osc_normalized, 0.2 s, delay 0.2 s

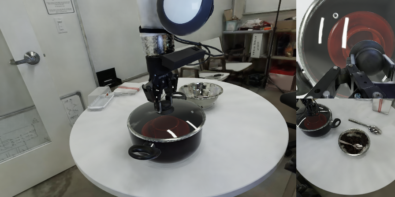R 546 175 149, -2 1 -100, 6 100 1, 45. Camera 234 529 400, 66 -62 -42, -72 -69 -12

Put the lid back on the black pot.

[-0.002, 0.004, -0.003, 0.000, 0.000, 0.000, 0.88]
